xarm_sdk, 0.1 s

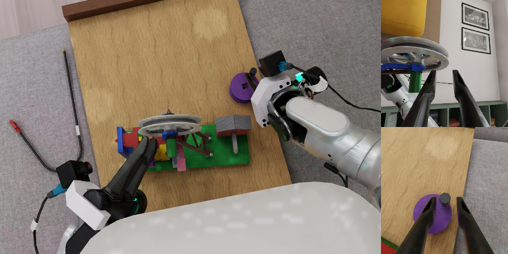R 376 -148 71, 74 20 -65, 26 -96 1, 23. L 252 54 262, 69 -69 23, 3 34 94, 19. Camera 163 17 781, 19 -4 -98, -20 -98 0
right.set_servo_cartesian([376.4, -148.3, 70.9, 179.4, -49.7, 15.8])
right.set_gripper_position(523)
left.set_servo_cartesian([251.9, 54.3, 262.4, 76.5, 14.9, 41.8])
left.set_gripper_position(422)

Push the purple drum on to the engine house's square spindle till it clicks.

right.set_servo_cartesian([377.5, -146.6, 68.8, 179.5, -49.6, 15.8])
right.set_gripper_position(543)
left.set_servo_cartesian([251.9, 54.3, 262.4, 76.6, 15.0, 41.8])
left.set_gripper_position(427)
